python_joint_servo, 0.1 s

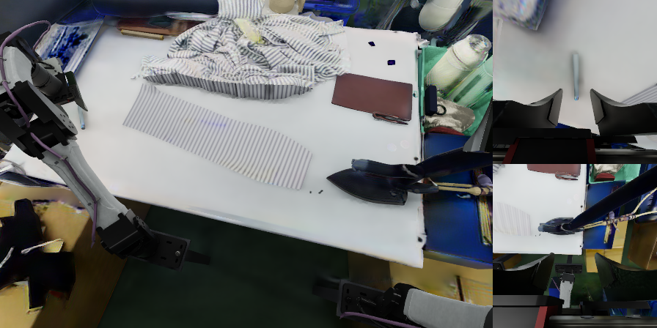R joints -10 86 111 -87 -6 -10, 281 -340 311, 48 2 -88, 3 -100 -1, 87. L joints 49 147 137 -67 3 13, 335 690 38, 18 14 -97, 59 -81 -1, 60. Camera 2 -3 704, 37 14 -92, 24 -97 -5
right.servo_j([-0.175, 1.503, 1.936, -1.513, -0.101, -0.178])
right.gripper.move(0.087)
left.servo_j([0.863, 2.564, 2.389, -1.169, 0.046, 0.229])
left.gripper.move(0.060)

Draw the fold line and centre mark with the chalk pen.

left.servo_j([0.867, 2.580, 2.393, -1.172, 0.048, 0.214])
left.gripper.move(0.059)
